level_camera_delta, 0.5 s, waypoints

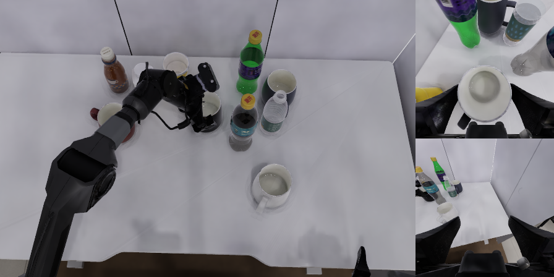R 326 695 68, 24 49 84, 97 -7 -23, 100. L -9 882 475, 44 88 18, 38 0 -93, 100. Camera 947, 0 92 40, 100 0 0

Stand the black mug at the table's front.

L502510503501499500460
